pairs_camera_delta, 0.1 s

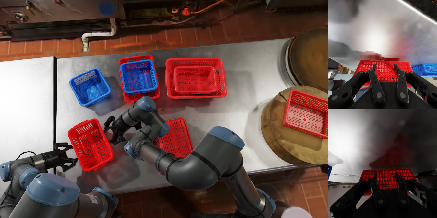R -286 144 1223, -70 55 46, 47 84 -28, 56. L -415 211 1193, 66 -11 74, -46 -84 28, 56. Camera 1255, 4 -34 -94

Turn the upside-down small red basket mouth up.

R: position x=+10 y=-7 z=-5 rotation rx=+0.0 ry=-0.2 rz=+0.0 grip=+1 | L: position x=-9 y=+4 z=-9 rotation rx=+0.0 ry=+0.3 rz=-0.1 grip=-1
